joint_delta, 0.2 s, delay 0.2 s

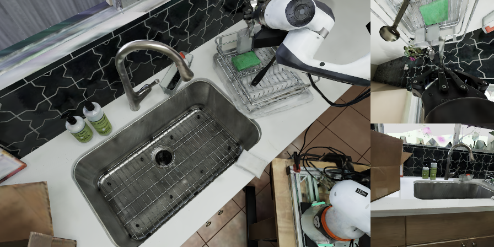R joints 52 -22 -103 -101 -67 142 59, 348 -675 541, 13 -76 -64, 98 19 -3, 4. Camera 549 121 1151, 3 -46 -89, -100 -8 1

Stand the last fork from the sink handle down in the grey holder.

R681375324625264542627496
